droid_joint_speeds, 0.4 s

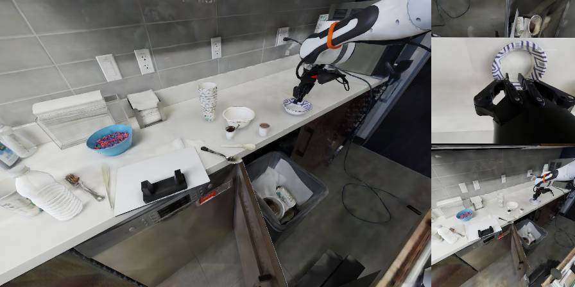R joints -21 43 -4 -76 9 126 -31, 706 -308 51, 14 2 -99, -1 100 1, 31. Camera 245 466 451, 67 -37 -65, -52 -85 -5

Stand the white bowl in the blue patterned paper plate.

[-0.03, -0.08, 0.16, -0.07, 0.49, -0.20, 0.18, 0.64]
